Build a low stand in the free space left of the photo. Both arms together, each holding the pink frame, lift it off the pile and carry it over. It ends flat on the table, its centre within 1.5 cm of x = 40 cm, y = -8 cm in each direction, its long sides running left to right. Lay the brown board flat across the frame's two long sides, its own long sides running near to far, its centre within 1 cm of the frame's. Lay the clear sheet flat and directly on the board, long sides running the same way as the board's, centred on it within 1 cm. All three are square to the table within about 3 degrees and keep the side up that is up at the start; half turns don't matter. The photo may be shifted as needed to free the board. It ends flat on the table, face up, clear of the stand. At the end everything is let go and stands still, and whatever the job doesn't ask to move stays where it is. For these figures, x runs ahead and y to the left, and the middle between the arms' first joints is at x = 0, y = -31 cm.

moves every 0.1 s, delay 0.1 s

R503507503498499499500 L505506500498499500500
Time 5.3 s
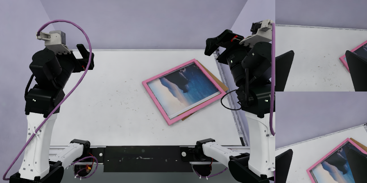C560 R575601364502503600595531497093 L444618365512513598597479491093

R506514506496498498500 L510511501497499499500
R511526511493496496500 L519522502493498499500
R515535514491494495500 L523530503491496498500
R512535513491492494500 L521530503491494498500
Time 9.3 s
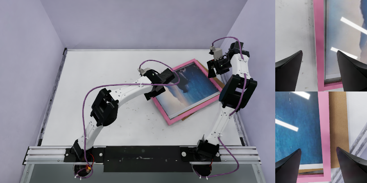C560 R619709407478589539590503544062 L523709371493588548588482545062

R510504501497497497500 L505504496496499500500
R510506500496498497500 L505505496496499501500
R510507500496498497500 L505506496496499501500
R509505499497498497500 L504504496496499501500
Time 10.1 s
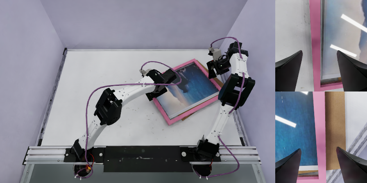C560 R620712408479591536589502546062 L526711371493589545587483547062

R506498498 L499497496
R505498498 L499497496
R505498498 L499497496
R506498498 L499498496
R505498498 L499498496
R505498498 L499498497
R506498498 L499498497
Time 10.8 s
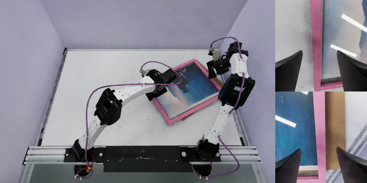C560 R620712408479591536588502547062 L526711370493589544587484547062

R505498498 L499498498
R505498498 L499499498
R506498498 L499499498
R506498498 L499499498
R505498498 L499499498
R505498498 L499499498
R505498498 L499499498
R506498498 L499499498
R506498498
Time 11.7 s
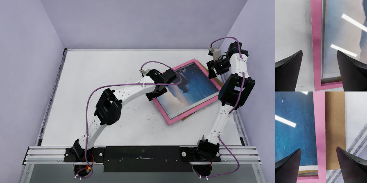C560 R620712408479591536588502547062 L526711370493590544587484547062

R505498499
R505499499
R505499499
R505500498
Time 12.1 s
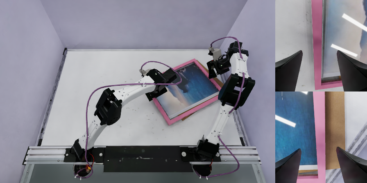C560 R620712408479591536588502547062 L525711370492590543587485547062

R505499498
R505499498
R505499498
R504504500499500499495 L500504502
R504509502499500499495 L500510504
R502521505499500499493 L499521508500500500492
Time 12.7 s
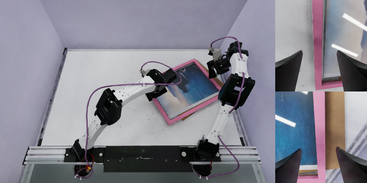C560 R621712408479591536588502547058 L525711370492590543587485547062

R501532509 L498532512500500500492
R500537510500500499489 L497540512500501500486
R498540508499501500491 L497542512500501500491
R498532505499501500487 L497531512501501500488
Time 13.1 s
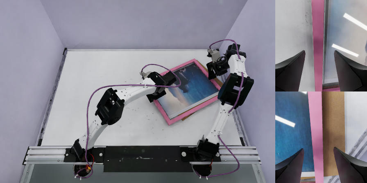C560 R621719410479591535588502547049 L526718370492590542587486547049

R499523505500501499493 L499521513502501499493
R498514504501501499494 L499512511502501499494
R498509503 L497508509
R497507502 L495507507
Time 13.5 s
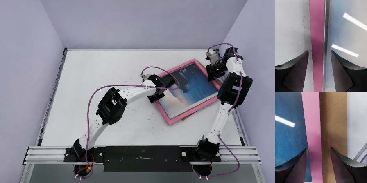C560 R622725411480591535589501546039 L527723371493590543587485547039

R497504501 L493508506
R496504501 L493508506
R496504500 L493507505
R496504500499500500461 L495504505500500500461
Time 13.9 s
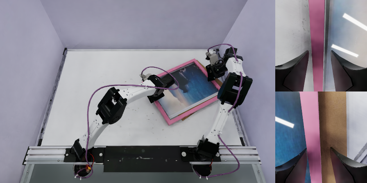C560 R622725411480591536589501546039 L526724372493590543587485547039

R496504499499500500461 L496504504500501500461
R496504500499500500475 L496504503500501501475
R498504500499501500481 L495504503500500501479
R498504500499501500481 L495504503500500501479
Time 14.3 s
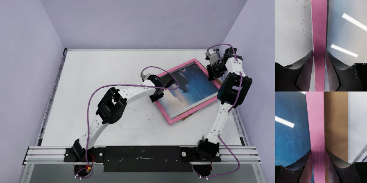C560 R622725411480591536588501547020 L526724373493590543587484547022

R498504500499501500481 L495504503500501501479
R498504500 L495504503
R498504500 L495504503
R498500500 L495500503
R498496500 L495496503
R498486500 L495486502
R498477500 L495476502
R498467500 L495467502
R497461500 L495460502
R496466498 L494464501
R496474498 L494470499
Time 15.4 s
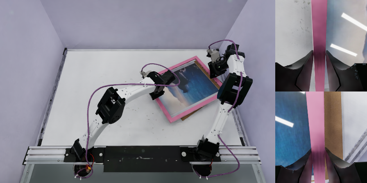C560 R622718412481591536588500547020 L527718373494590543587483546022

R496484497 L494481498
R497489498 L494486499
R497493498 L495490500
R497493499 L495491500
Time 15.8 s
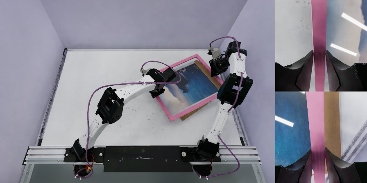C560 R622714412481592536588500547020 L527714373494590543587484546022

R497493499 L495491500
R497493499 L495491500
R497494499 L495492500
R497494499 L495492500
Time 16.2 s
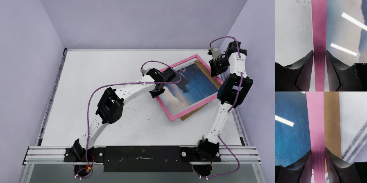C560 R622714411481592535588500547020 L527714373494590543587484547022

R497494499 L495492500
R497494499 L495492500
R497494499 L495492500
R497494499 L495492500
R497494499 L496492500
R497496499 L496494501
R497498499 L497495501
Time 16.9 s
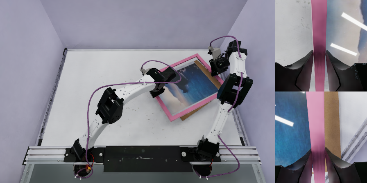C560 R622713411481592535588500547020 L526713373494590543587484546022

R498499499 L497496501
R498499500 L498496501
R498499500 L498496501
R498499500 L498496501
R498500500 L498496501
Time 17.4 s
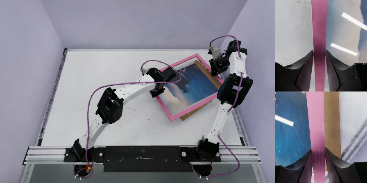C560 R622713411482592535588500547020 L526713373494590543587484546022

R498500500 L498496501
R498500500 L498496501
R498500500 L498496501
L498497501
L498497501
R492499499 L490496502
R485499497500502502490 L483495503501501500490
R472497494500504502490 L468494505501503501490
R464495490500505502490 L458493506501504500490
R466486490503507500490 L459490508502505499490
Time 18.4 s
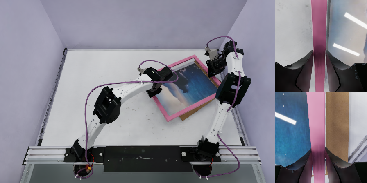C560 R614718410479593530588505546020 L518713373491591540588488546022

R469475492506507498490 L461488511503506497490
R470473493507508497490 L464489514504506496490
R469476493506507497490 L464492513504506496490
R466480494506507497490 L461494513503506496490
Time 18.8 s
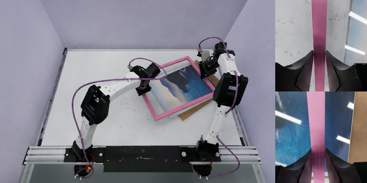C560 R602714406481593531591505541020 L504710375493591541591488541022

R466483494505508498490 L459495512503506496490
R466484493505508498490 L459496512503506496490
R466484493506508497490 L459496513503506496490
R465485492506508498490 L460497513503507496490
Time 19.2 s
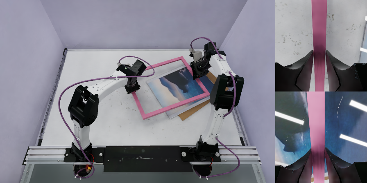C560 R589713404482593531592505538020 L491709377494591541592489537021

R466485493507508497490 L461497514504507496490
R466486494507507497490 L462498514504506495490
R465486495507507497490 L461498514504506495490
R466487495508508497490 L461498514504506495490
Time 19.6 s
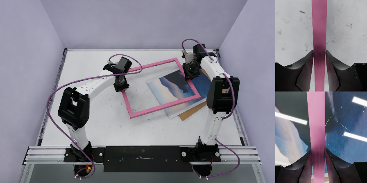C560 R576713400485594531595505532020 L476709379497592540594489532021

R466487496508508497490 L461498515505506495490
R465487496508508498490 L461498515505506495490
R466486497508507498490 L462498516505506495490
R465487497509507497490 L462497516505506495490
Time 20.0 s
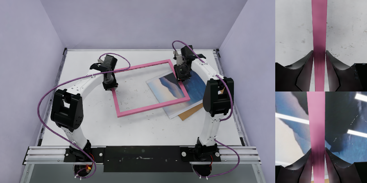C560 R563713396487594531596505527020 L461709381499592539596489527021

R465487497509507497490 L462497516505507495490
R465487497509507497490 L462497515505506495490
R465487498509507497490 L462497515506506495490
R465487498509507497490 L463498516506506495490
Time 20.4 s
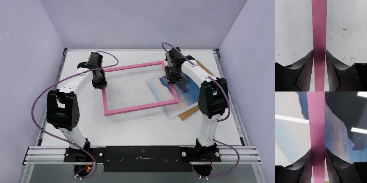C560 R549713393489594531598504521020 L447709384502593538597490521021

R466488499509507497490 L463498516506506495490
R465489501509507497490 L463500517506506494490
R464490503509507497490 L462501519506506494490
R464493504508507497490 L462503521505506495490
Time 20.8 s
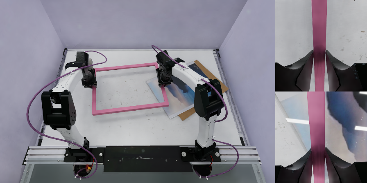C560 R534712388492594533599503515020 L431709385505592539598489515021

R463497505507507497490 L461505522505506496490
R463501503506507497490 L461508520504506496490
R463502500505507497490 L461509518503505495490
R463505499505507497490 L461511518503506496490
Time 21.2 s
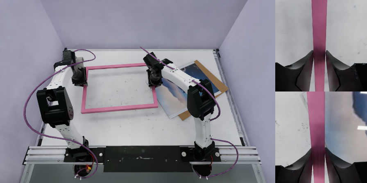C560 R520713386494593535599503510020 L417710388507592539599488510021

R463507500506507497490 L462514518503506495490
R471508501506506496490 L469515516503505495490
R475515502506506496490 L474521515503504495490
R481518504506505496490 L479524514503503495490
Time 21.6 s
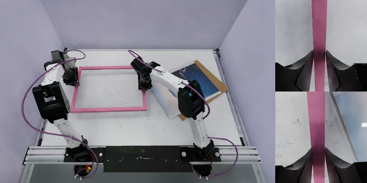C560 R507717382496594535600503504020 L405714391509592538599488504021

R488516507506504496490 L486522514504502495490
R494516511507503496490 L492523515505502495490
R498514515509502496490 L496520516506501495490
R500513516509501496490 L499518517507500495490
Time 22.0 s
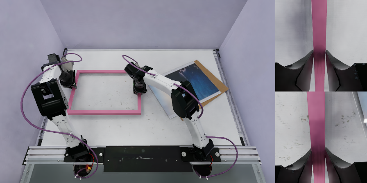C560 R502722380497595533600502502020 L400720390510593535599488502021

R502514515509501496490 L501519515507500495490
R504515515508501496490 L502520513506500495490
R505516513507501496490 L503521511505500495490
R506516512507501497490 L504521511505500495490
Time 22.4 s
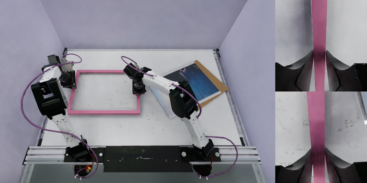C560 R501725381498594534600502501020 L399723392510592537599488502021

R506515511507501497490 L504519510505500495490
R506515510507501497490 L504519509505500495490
R506514510506500497490 L505518508504499495490
R506513509505500497490 L505518507503499495490
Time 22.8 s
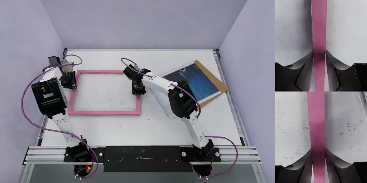C560 R501727382498593536600502501020 L399725393511592538599488501021

R506512508505500497490 L505516506502499495490
R506511506504500497490 L505516505502499495490
R506511506504500497490 L505516505502499495490
R506510506504500497490 L505515504502499495490
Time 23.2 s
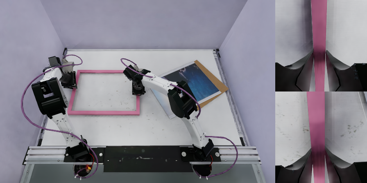C560 R501728382498593537600502501020 L399726393511591539599488501021

R506510505504500497490 L505515504502499495490
R506510505504500497490 L505515504502499495490
R506510505503500497490 L505515504501499495490
R506509505503500497490 L506515503501499495490
R506509505503500497490 L505514503501499495490
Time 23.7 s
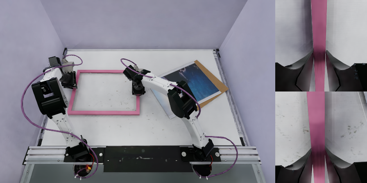C560 R501728382498593538600501501020 L399726394511591540599488501021

R506509504503499497490 L506513502501499495490
R506509504503499497490 L505513502501499495490
R506509504503500497490 L505513502501499495490
R506509504502499497490 L506513502500499495490
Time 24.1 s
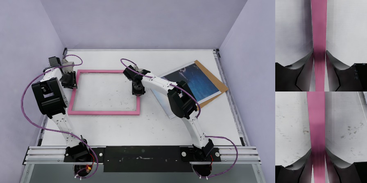C560 R501728383498592538600501501020 L399726394511591540599488501021

R506509504502499497490 L506513502500499495490
R506509504502499497490 L505513502500499495490
R506509504502500497490 L505513502500499495490
R506508504502500497490 L506513502500499495490
R506508504502499497490 L506513502500499495490
R506509504502499497490 L506513502500499495490
R506508503502499497490 L505513502500499495490
R506509503502500497490 L505513502500499495490
R506509503502500498490 L505512501500499495490
R506508503502499498490 L505512501500499495490
R506508503502499498490 L505512501500499496490
R505508503502499497514 L504511501500499496514
R504507502502500497510 L503510501500499495508
R503505502502500497530 L502508501500499495529
R503503501502499497520 L502502501501499496519
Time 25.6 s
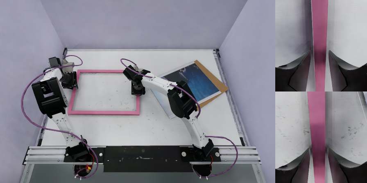C560 R501728383498592539600502501035 L399728393513591539599486501034

R504496501502499497516 L502491502502499497516
R505488502502499497500 L497485501
R505471501502500497500 L496468500
R505454501502500497500 L495451499
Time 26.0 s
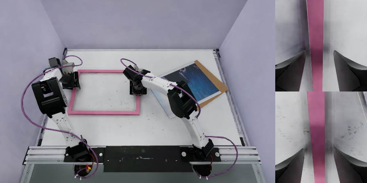C560 R501727382499593538600501500050 L400727393516591539598483501050

R507444499503501499500 L502439503503500500505
R512442496503501500500 L510433504505502500505
R524456488503504502500 L527444505506504497500
R530463486503506504500 L542457506507507495500
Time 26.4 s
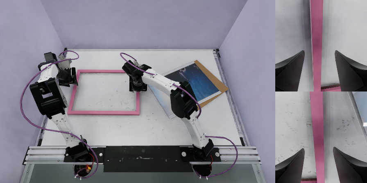C560 R501717382499593538600501499050 L399716393515591539599483502054

R529470486504506506500 L548471507506508493500
R530480491505507508500 L556478511507509491500
R529488495506508510500 L557482510508508489500
R530494495506509511500 L558484510508507488500
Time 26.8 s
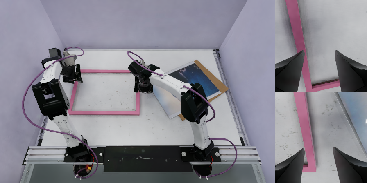C560 R510711375499593537600504494050 L410712395521590539598480494054

R520491499506507510500 L545483511509505490500
R517488501507506511500 L546481516511506491494
R517489501508506511500 L548480517512506491494
R525493495506507511500 L555480517512507490495
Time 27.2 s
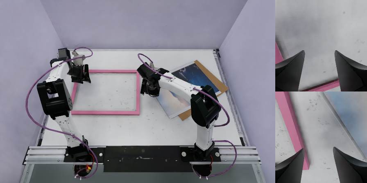C560 R518711372495592539598512485050 L423713396530587539595473487049

R521492497506506509500 L545480515511506491500
R520490499507507510493 L548479516511507490500
R520491498507507511493 L548479516512507489500
R526495494506507511495 L553481516512507488500
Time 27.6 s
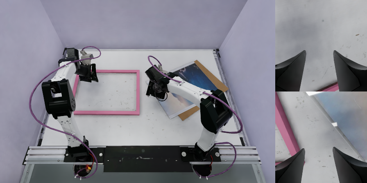C560 R524711369492591540596518479047 L434712398537584540593469480049

R521494497506506509500 L544482514510506490500
R520493498506506509500 L549481514510507489495
R519494497507506510500 L551480516511507489495
R526498493506507510500 L556482517511508488500
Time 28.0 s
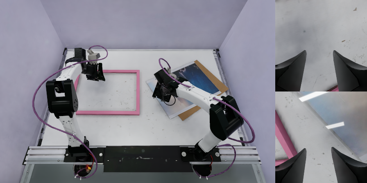C560 R532711365487590543592526472044 L447712401545579541589464472044

R522497495505506508500 L545485514509506489500
R520495497506506509494 L549488512508507488500
R520496497506505509494 L550491512507508488500
R526499492506507510495 L555494513507509487500
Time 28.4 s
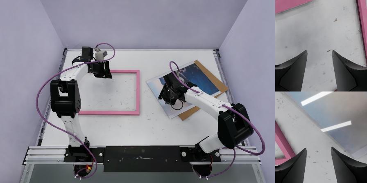C560 R539711362484588545588533466039 L458709404553573544585460465044

R522497494505505508500 L545495511506507489500
R520496495506505508500 L549493512506508489495
R520498495506505508500 L551490513508508488495
R526502491505506509500 L557489515509509487500
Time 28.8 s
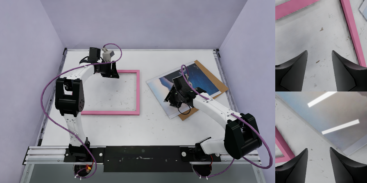C560 R546711359481586548582540460038 L470711405559569541580456459040

R521501493505505507500 L547487515508507489500
R520499494505504507494 L550484515509508488500
R519499493506504508494 L552481517509509487500
R526502490505506509500 L558480519511510486500
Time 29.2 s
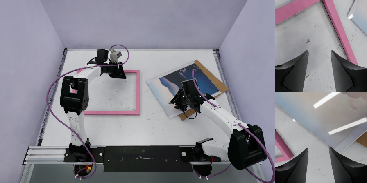C560 R553711356479584550577546455035 L480713407565565539575453454040

R521502492505504506500 L548481517509508488500
R519501492505503506500 L551482514509509488494
R519502491505502506500 L553480513509509488494
R526505487504503507500 L558479516510510486500
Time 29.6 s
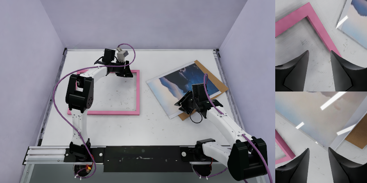C560 R560711352477581553567553448033 L493713411572558537568450447034

R521504490505502505500 L548481512509509488500
R519504488504500505494 L551481510508510488500
R518506485503500505494 L552481511508510488500
R524507482503501506495 L559479513510511486500
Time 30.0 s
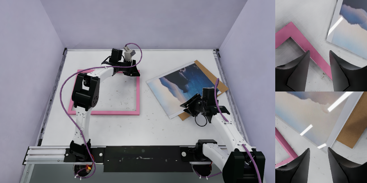C560 R567711351476578558559559445029 L503714413577553535562448441034

R518507484502500504500 L548480510508509488500
R515508483502499505500 L550482506508510488495
R515509483502498506500 L551481507508510488495
R522511480502501507500 L557480510509511486500
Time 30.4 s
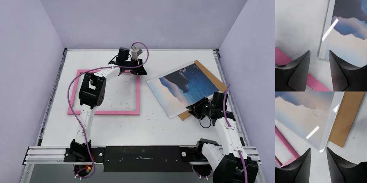C560 R576711347476575561550564441026 L516714416583546531554447435030

R521517481503500506495 L556489509509511487500
R515524481503498506495 L555498504508511487500
R505532486503495504500 L540508500506509490500
R499537491503493502500 L527513499505506491500
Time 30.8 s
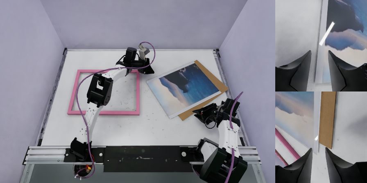C560 R584716342475575562539566436022 L529718419588538527545446429029

R496534498505492499500 L517512499504505492500
R499529502507493496500 L514509501505504492500
R502524505507495495500 L512511500504504493500
R503521506507496494500 L510515499502503494500
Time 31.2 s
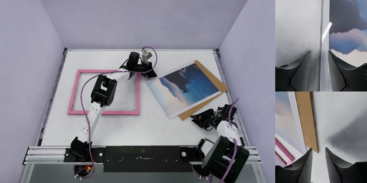C560 R582726340471575559539566436022 L532724419590534526541446427029

R502515505506496495500 L508516497500503495500
R502515503505496494500 L506522496498502497500
R502518499502497494500 L505526495496501498500
R501519496500497494500 L504528494495501499500
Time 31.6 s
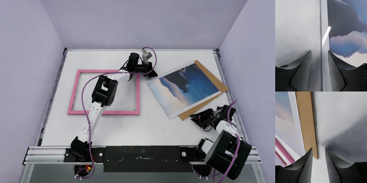C560 R583727343470572563539569440021 L534724420592529526538447424029

R501519493499498494500 L503527493494501501500
R501519491498498493500 L502526493493500502500
R502516489498499494500 L501522492494500503500
R502514488497499494500 L501516492494500503500
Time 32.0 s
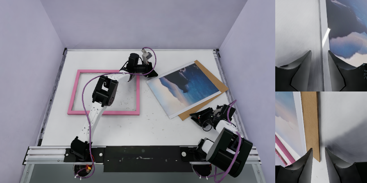C560 R583727344469569565539572442021 L534724420593527525536447423029

R502512488498499495500 L501514492495500504500
R501511488498499495500 L501511492495500504500
R500511488498498495500 L501512492495500504500
R500511488498498495500 L501512492495500504500
R500511489498498496500 L501512492495500504500
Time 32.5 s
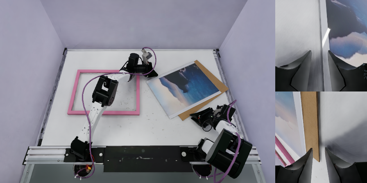C560 R583727344470570565540571442021 L534724420593527525536447423029

R500512489498498496500 L501512492495500504500
R500512489498499496500 L501512492495500504500
R500512489498499496500 L501512492495500504500
R500512489498499496500 L501512492495500504500
R500511489498498496500 L501512492495500504500
R500511490498498496500 L501512492495500504500
